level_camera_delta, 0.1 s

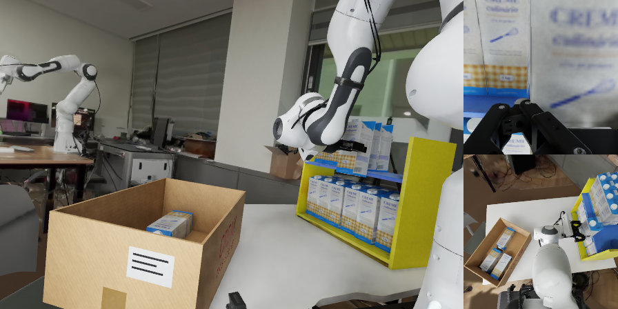R 454 -13 890, 92 8 38, 38 -4 -92, 68. Camera 359, 1 7 100, 99 -12 0

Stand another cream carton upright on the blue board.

R513465512506503491462
